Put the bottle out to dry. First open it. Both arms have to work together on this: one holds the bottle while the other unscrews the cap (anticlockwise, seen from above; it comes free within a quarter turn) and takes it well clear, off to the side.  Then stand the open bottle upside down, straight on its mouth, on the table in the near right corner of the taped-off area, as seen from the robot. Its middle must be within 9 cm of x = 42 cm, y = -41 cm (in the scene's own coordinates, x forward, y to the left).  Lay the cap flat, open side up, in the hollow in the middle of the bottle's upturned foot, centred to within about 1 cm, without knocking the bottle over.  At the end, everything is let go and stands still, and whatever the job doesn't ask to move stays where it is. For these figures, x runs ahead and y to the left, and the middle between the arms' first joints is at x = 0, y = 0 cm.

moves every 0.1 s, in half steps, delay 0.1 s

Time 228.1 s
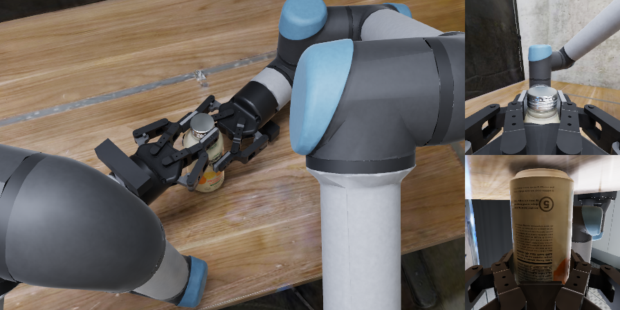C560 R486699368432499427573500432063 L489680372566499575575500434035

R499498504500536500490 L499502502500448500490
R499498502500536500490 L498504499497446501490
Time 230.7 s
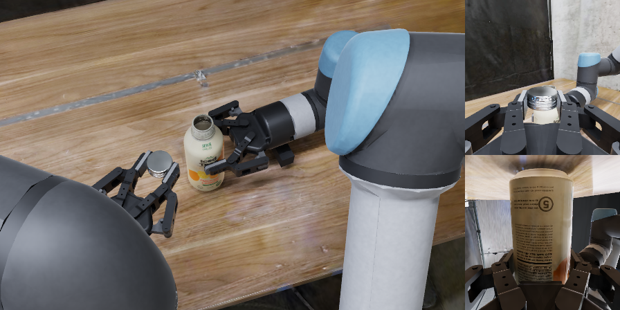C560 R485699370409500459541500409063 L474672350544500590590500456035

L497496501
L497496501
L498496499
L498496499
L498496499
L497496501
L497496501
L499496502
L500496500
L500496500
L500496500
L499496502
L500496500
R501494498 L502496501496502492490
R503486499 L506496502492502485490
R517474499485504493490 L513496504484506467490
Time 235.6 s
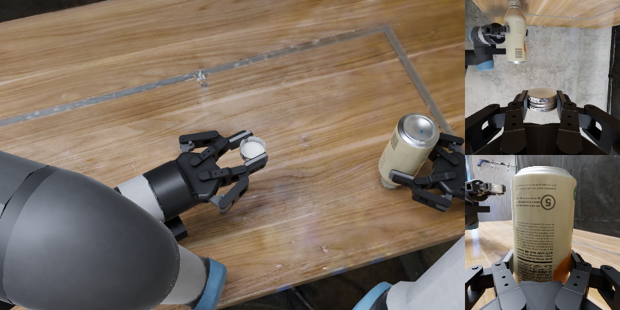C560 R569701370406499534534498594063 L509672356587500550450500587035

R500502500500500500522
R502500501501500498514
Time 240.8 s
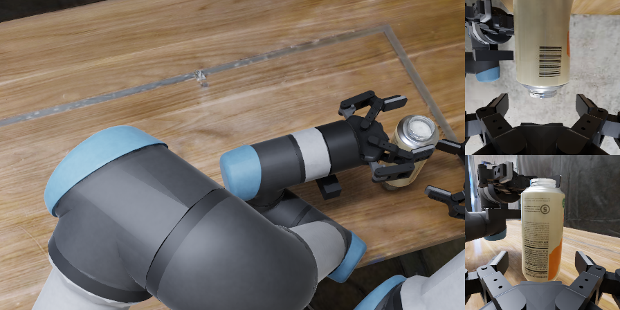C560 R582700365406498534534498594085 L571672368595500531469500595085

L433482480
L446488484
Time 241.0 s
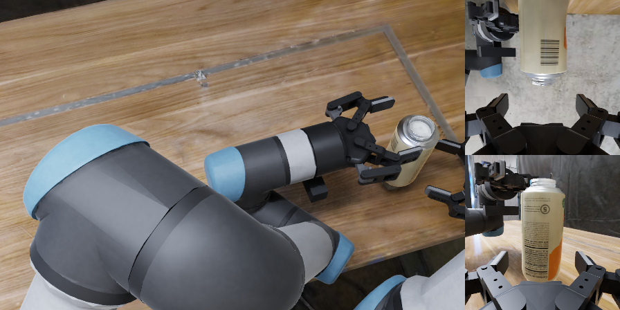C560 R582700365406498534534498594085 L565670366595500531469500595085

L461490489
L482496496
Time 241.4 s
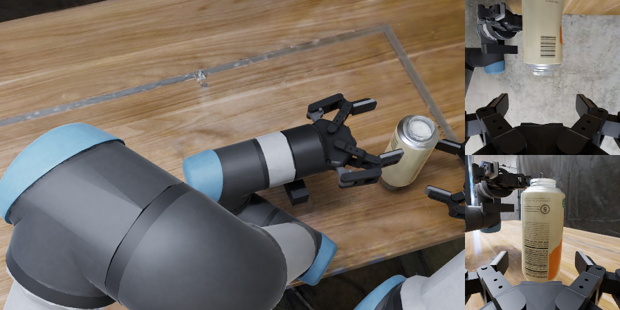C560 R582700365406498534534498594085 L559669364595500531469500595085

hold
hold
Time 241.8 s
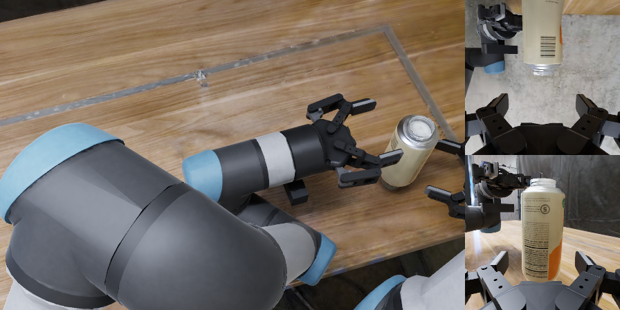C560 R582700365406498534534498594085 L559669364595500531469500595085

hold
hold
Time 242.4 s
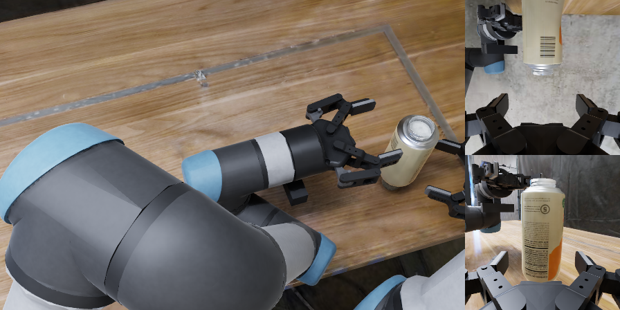C560 R582700365406498534534498594085 L559669364595500531469500595085

hold
hold
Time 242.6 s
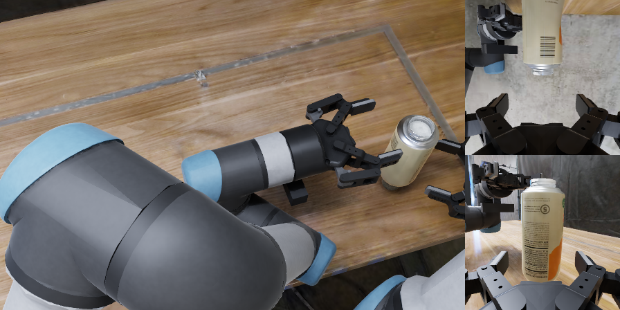C560 R582700365406498534534498594085 L559669364595500531469500595085

done
